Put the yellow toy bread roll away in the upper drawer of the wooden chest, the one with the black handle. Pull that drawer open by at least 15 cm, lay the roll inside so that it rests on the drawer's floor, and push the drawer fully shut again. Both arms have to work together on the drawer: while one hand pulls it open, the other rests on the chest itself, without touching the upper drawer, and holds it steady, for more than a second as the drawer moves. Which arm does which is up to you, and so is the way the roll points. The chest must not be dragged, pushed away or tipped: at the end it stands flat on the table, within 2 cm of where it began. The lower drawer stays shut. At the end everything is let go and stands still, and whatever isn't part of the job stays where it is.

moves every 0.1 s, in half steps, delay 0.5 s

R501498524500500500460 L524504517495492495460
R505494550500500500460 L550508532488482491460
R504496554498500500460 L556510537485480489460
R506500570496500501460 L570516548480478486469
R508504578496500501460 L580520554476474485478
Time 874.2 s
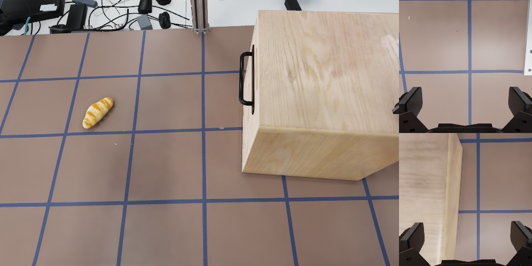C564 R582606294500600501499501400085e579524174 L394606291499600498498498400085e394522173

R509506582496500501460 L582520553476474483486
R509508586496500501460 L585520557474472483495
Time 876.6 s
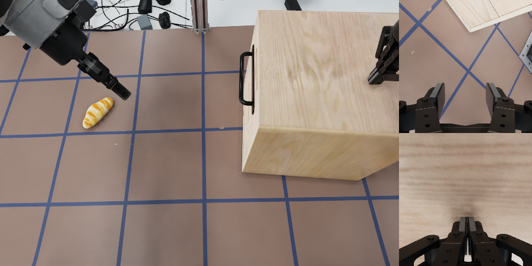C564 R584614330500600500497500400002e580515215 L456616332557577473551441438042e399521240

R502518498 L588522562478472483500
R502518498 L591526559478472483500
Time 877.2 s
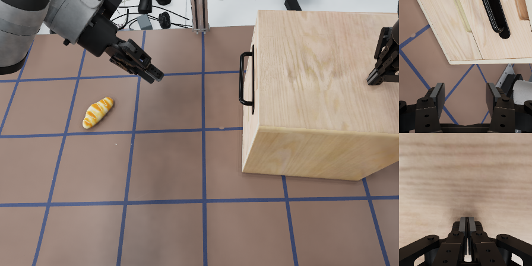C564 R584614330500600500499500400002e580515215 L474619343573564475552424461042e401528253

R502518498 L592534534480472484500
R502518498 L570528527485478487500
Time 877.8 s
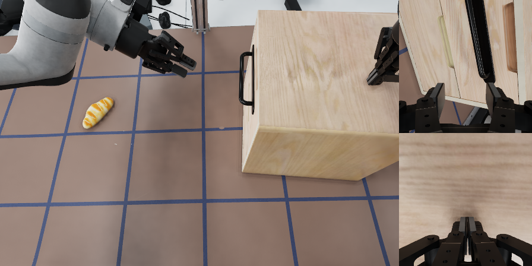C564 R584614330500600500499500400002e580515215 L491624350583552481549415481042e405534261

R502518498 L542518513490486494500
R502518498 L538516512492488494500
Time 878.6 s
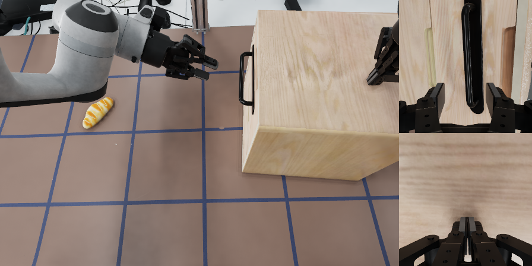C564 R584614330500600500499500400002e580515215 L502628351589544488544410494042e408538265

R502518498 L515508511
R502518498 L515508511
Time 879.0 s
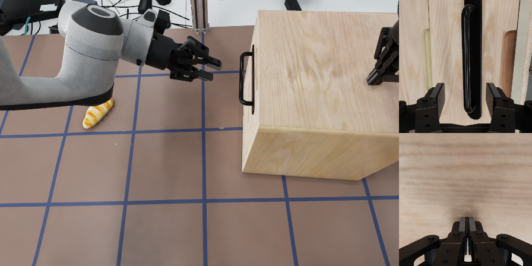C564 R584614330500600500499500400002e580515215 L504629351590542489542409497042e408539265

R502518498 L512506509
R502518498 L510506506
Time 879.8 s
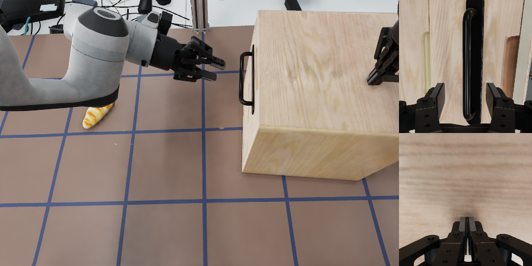C564 R584614330500600500499500400002e580515215 L506630352590542490542409500042e409540266

R502518498
R502518498
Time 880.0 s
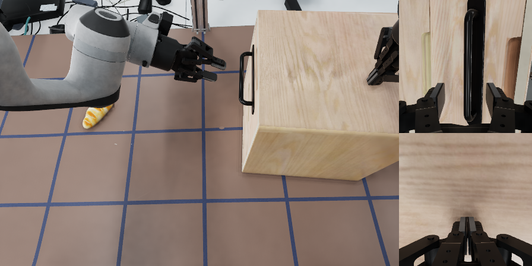C564 R584614330500600500499500400002e580515215 L506630352590542490542409500042e409540266

R502518498
R502518498
R502518498
R502518498 L524510497
R502518498 L552522494
R502518498 L556524495
R502518498 L571532496
R502518498 L578536499
R502518498 L568532503
R502518498 L559530505
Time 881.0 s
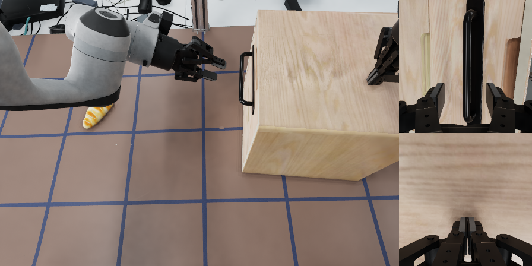C564 R584614330500600500499500400002e580515215 L508631352590542491542409499042e410541267

R502518498 L543522509
R502518498 L529514510
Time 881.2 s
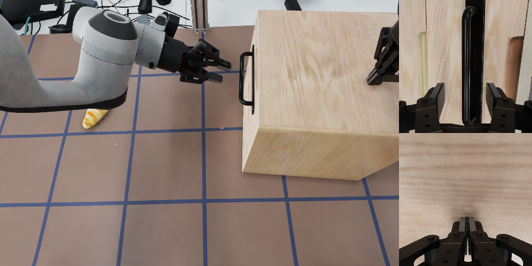C564 R584614330500600500499500400002e580515215 L512632351590542490543410499042e412542267

R502518498 L519508510502500498460
R502518498 L512504509502500498460
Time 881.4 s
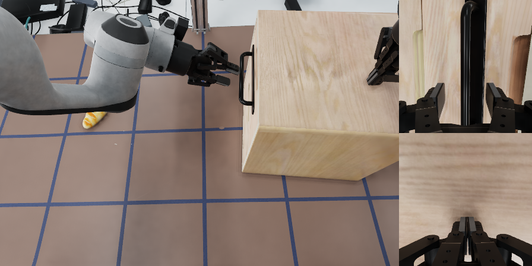C564 R584614330500600500499500400002e580515215 L517635350590543490543410499042e414544268

R502518498 L510504508502500498461
R502518498 L510504506502500500470
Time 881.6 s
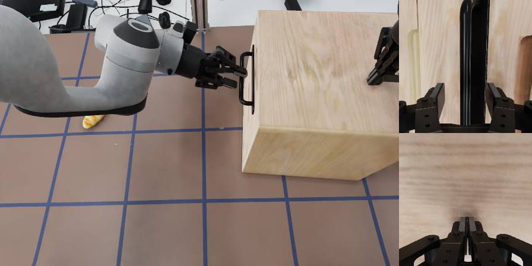C564 R584614330500600500499500400002e580515215 L521637350590543490543410499042e416546269

R502518498 L495504507500500500478
R502518498 L481504506500500500487
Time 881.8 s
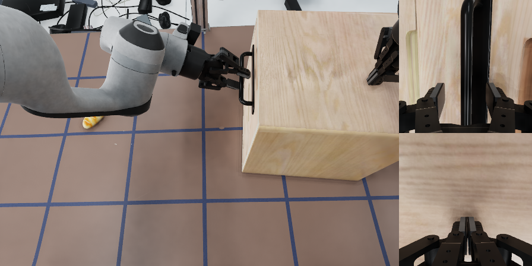C564 R584614330500600500499500400002e580515215 L522637350590542490543410500039e416547270

R502518498 L451506509500500500489
R502518498 L421506514500500500489
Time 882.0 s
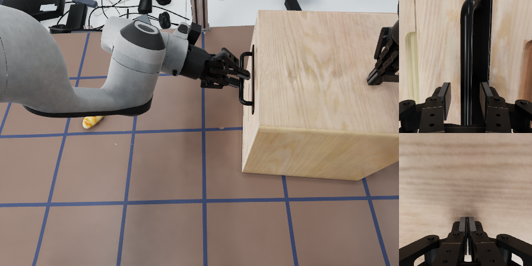C564 R584614330500600500499500400002e580515215 L522637350590542490542409499022e416547270

R502518498 L409504515500500500489
R502518498 L385504518
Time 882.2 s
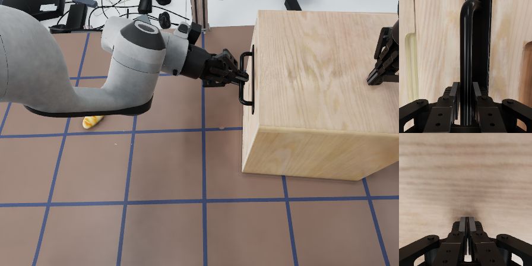C564 R584614330500600500499500400002e580515215 L522637350590542490542409499011e416547270

R502518498 L371504519
R502518498 L363504519
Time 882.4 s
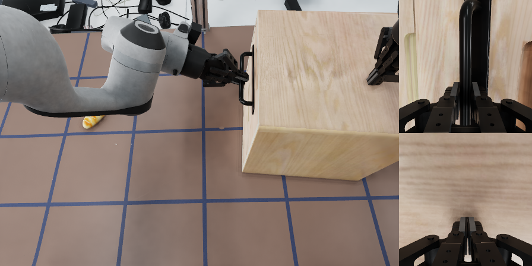C564 R584614330500600500499500400002e580515215 L522637350590542490542409499011e416547270

R502518498 L387504518
R502518498 L387504518
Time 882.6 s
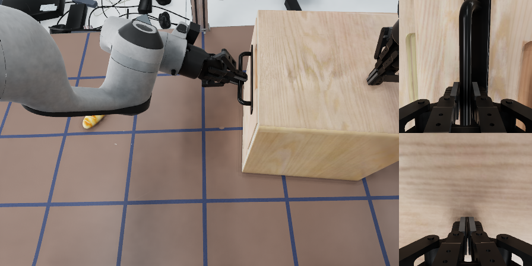C564 R584614330500600500499500400002e580515215 L520637351591541489541409499011e415547270

R502518498 L385506518
R502518498 L377504518
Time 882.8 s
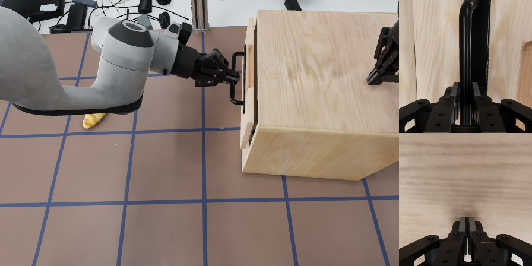C564 R584614330500600500499500400002e580515215 L512637352591540489540408499011e412546270

R502518498 L395504516
R502518498 L389504517
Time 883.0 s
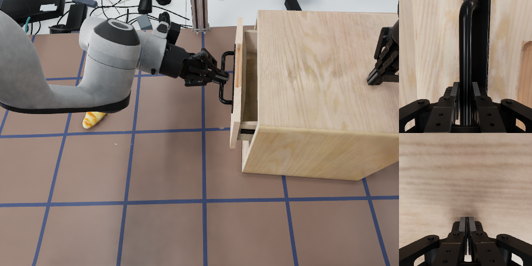C564 R584614330500600500499500400002e580515215 L507637352591540489540408499011e410545270

R502518498 L387506518
R502518498 L381504517
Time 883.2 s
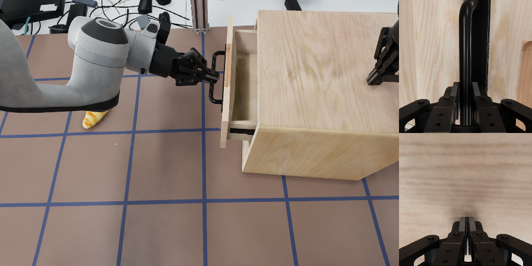C564 R584614330500600500499500400002e580515215 L502637353591540489540408499011e407543270

R502518498 L397504515
R502518498 L401504516
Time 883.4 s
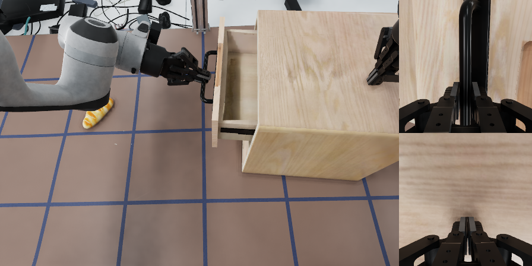C564 R584614330500600500499500400002e580515215 L495637353591540489540408499011e405543269

R502518498 L409506515
R502518498 L417506515
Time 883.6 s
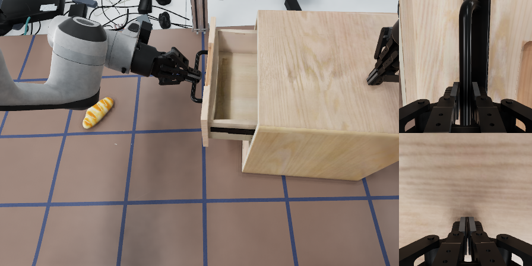C564 R584614330500600500499500400002e580515215 L490637354591540489540408499011e403542269

R502518498 L421504514
R502518498 L429506512
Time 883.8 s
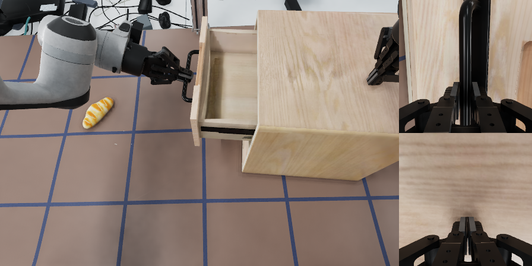C564 R584614330500600500499500400002e580515215 L484637355591540489540408499011e401541269

R502518498 L441506511
R502518498 L447506510
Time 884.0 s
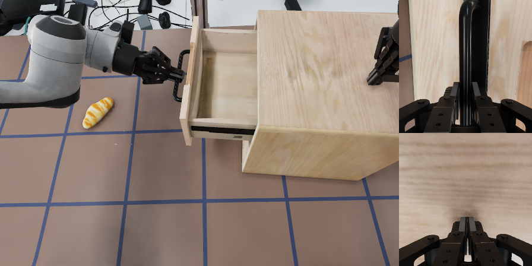C564 R584614330500600500499500400002e580515215 L479637355591540489540408499011e399541269

R502518498 L449506510
R502518498 L447506510
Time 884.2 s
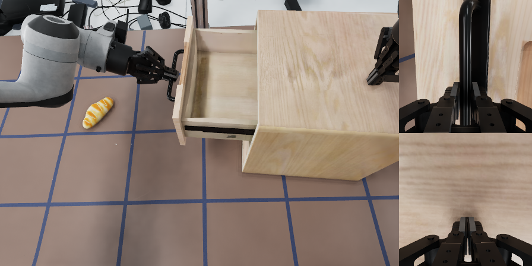C564 R584614330500600500499500400002e580515215 L476637356591540489540408499011e398541269

R502518498 L445506511
R502518498 L443506511
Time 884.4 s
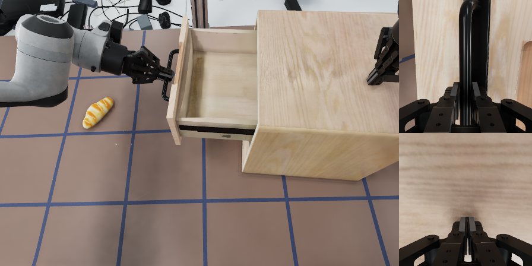C564 R584614330500600500499500400002e580515215 L473637356591540489540408499011e397541269

R502518498 L447506510
R502518498 L453504511501496504531
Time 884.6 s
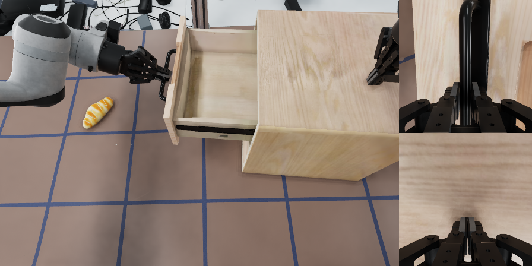C564 R584614330500600500499500400002e580515215 L472637356591540489540408499011e397541269

R502518498 L459504509501496504531
R502518498 L465504508501496504530
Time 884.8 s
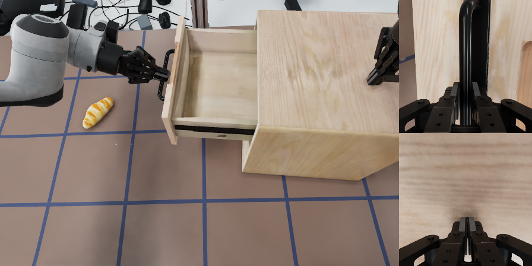C564 R584614330500600500499500400002e580515215 L471637356591540489540408499011e397541269

R502518498 L476502501501500504522
R502518498 L485500495500502502514
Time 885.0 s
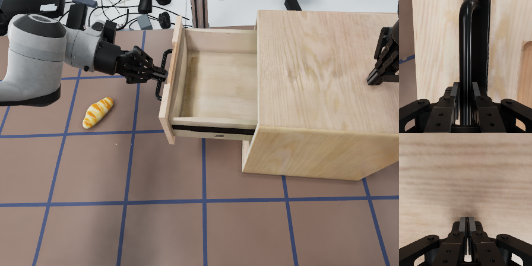C564 R584614330500600500499500400002e580515215 L469637356591540489540408499012e396540269

R502518498 L490500494500502502505
R502518498 L490500494
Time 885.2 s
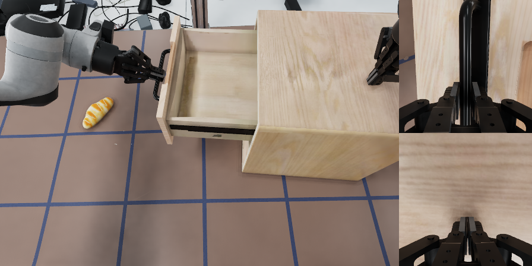C564 R584614330500600500499500400002e580515215 L467637357591541490541409500020e395540269

R502518498 L492500494
R502518498 L494498493
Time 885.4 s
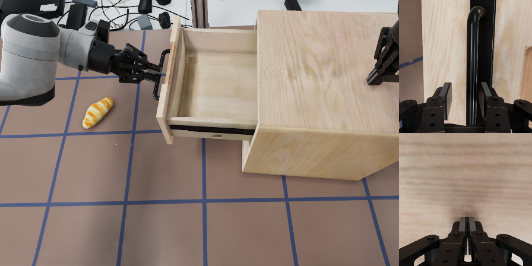C564 R584614330500600500499500400002e580515215 L466637358591541491541409500037e395540269

R502518498 L496498493
R502518498 L497496495
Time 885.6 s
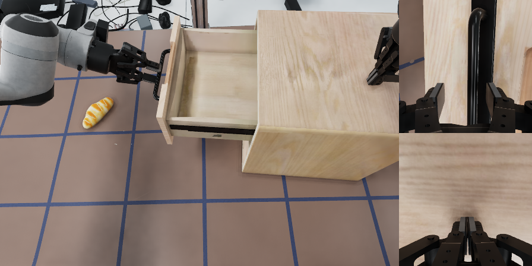C564 R584614330500600500499500400002e580515215 L465637358591541491541409500042e395540269

R502518498 L499496494
R502518498 L499496494
